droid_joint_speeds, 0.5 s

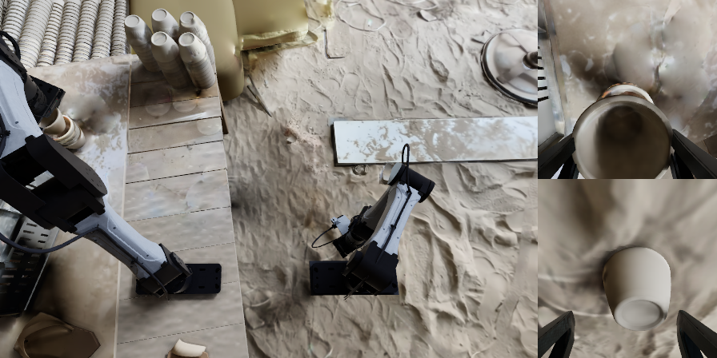R joints -34 196 69 34 6 -65, 123 -314 59, -10 -5 -99, 51 -86 -1, 80. L joints 36 119 113 -68 -11 -34, 356 508 643, 11 31 -94, 95 -32 0, 68. Camera -4 -2 1294, 30 0 -95, -1 -100 0

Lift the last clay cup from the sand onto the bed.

[-0.02, 0.12, 0.16, -0.04, 0.00, -0.02, 0.20, 0.00, -0.01, -0.18, 0.17, 0.00, -0.01, 0.33]
